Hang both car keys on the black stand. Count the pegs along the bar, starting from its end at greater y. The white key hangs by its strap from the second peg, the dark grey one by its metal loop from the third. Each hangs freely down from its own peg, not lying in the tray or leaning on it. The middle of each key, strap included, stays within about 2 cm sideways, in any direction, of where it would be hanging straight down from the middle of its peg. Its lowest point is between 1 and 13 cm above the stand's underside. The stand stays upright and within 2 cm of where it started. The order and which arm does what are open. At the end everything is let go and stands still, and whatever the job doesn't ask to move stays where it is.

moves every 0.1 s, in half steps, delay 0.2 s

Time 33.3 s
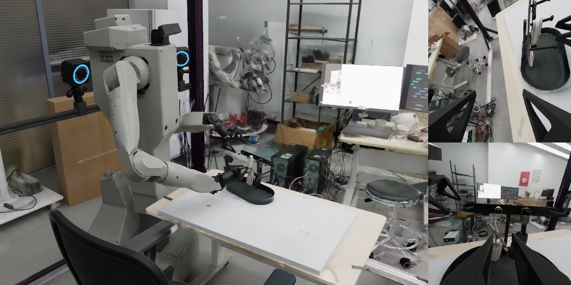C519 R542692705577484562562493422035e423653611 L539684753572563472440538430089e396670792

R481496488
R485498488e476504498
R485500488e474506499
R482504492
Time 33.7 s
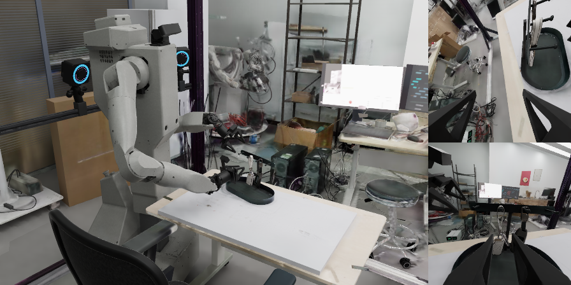C519 R538691703576484563563493422035e420652609 L539684753572563472440538430089e396670792

R481504494
R489500493
R494500494
R497500497
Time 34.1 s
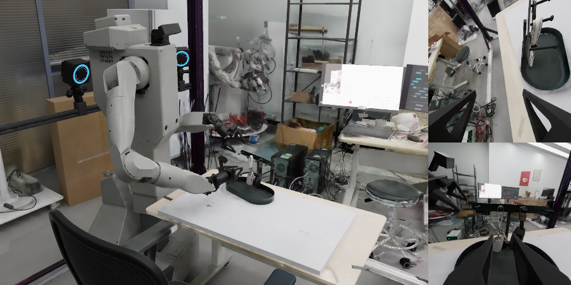C519 R536691701576484563562493422035e416652608 L539684753572563472440538430089e396670792

hold
hold
hold
hold
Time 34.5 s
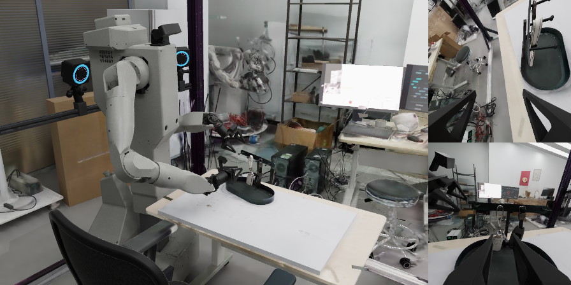C519 R535691701576484562562493422035e416652608 L539684753572563472440538430089e396670792

hold
hold
hold
hold
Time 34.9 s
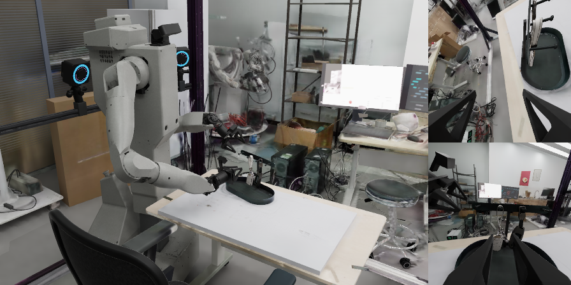C519 R535691701576484563562493422035e415652608 L539684753572563472440538430089e396670792

hold
hold
hold
hold
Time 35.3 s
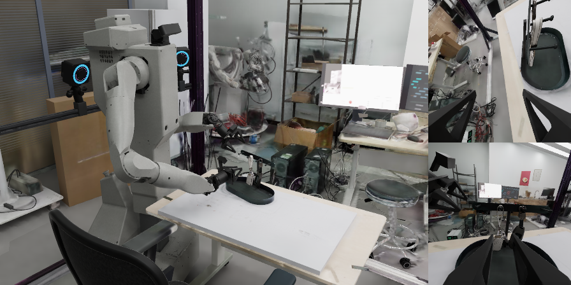C519 R535691701576484563562493422035e415652608 L539684753572563472440538430089e396670792

hold
hold
hold
hold
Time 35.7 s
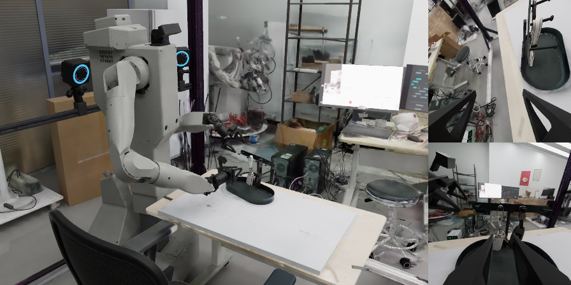C519 R535691701576484563562493422035e415652608 L539684753572563472440538430089e396670792

done
